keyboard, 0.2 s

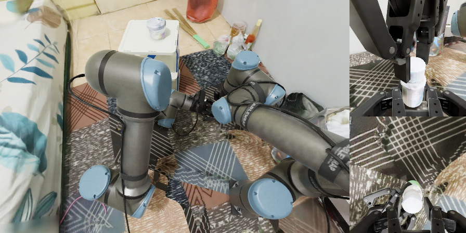R 213 661 389, 0 100 0, 61 0 -79, 48. L 217 711 388, 93 29 -23, -24 0 -97, 38. Camera 790, -4 88 47, 100 4 0

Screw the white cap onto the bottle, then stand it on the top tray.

R> f2 q3 x1 L> x38
